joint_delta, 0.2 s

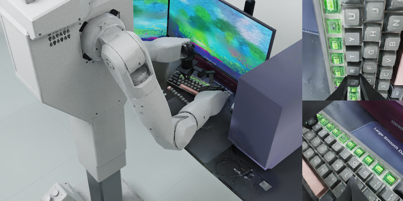R joints -14 -16 29 66 2 -13 38, 613 -44 37, 42 66 -62, 84 -54 -1, 0. L joints 20 6 -26 -66 -71 32 72, 608 94 38, 14 2 -99, -97 -19 -14, 16. Torso joints -170. Base. Camera -638 -1107 1563, 46 55 -70, 77 -64 0

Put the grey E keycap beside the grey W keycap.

R502505503497508482484500 L504503499491497502513484 B500500500
